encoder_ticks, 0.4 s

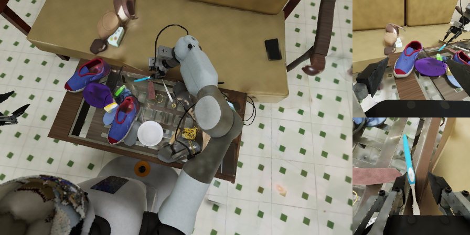R joints -131 -78 74 54 76 9 -60, 610 50 130, -6 61 -79, 95 29 15, 34. L joints 123 -55 -121 -120 -67 35 55, 294 456 330, 89 -36 -29, -36 -93 4, 92. Camera 201 -183 945, 24 5 -97, 23 -97 0
561,1157,2890,2664,2912,2156,1368,34,3450,1420,676,679,1282,2446,2671,92

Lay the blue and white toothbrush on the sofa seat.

529,1163,2926,2674,2863,2132,1386,29,3450,1420,676,679,1282,2446,2671,92
